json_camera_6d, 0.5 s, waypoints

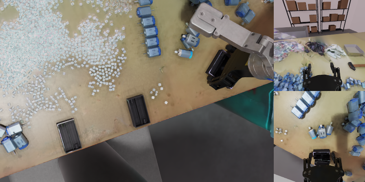R 177 -54 755, -26 -5 96, 53 -84 10, 69. L -319 -203 345, -22 -97 12, 94 -18 30, 70. Camera 694, 30 8 -95
{"right": {"position": [0.177, -0.054, 0.755], "rotation": [-0.809, -0.534, -0.246, 0.526, -0.844, 0.102], "gripper": 0.069}, "left": {"position": [-0.319, -0.203, 0.345], "rotation": [0.264, -0.182, -0.947, 0.939, -0.177, 0.296], "gripper": 0.070}}

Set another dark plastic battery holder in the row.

{"right": {"position": [0.175, -0.054, 0.761], "rotation": [-0.811, -0.532, -0.243, 0.525, -0.846, 0.096], "gripper": 0.049}, "left": {"position": [-0.319, -0.203, 0.345], "rotation": [0.264, -0.182, -0.947, 0.939, -0.177, 0.296], "gripper": 0.070}}
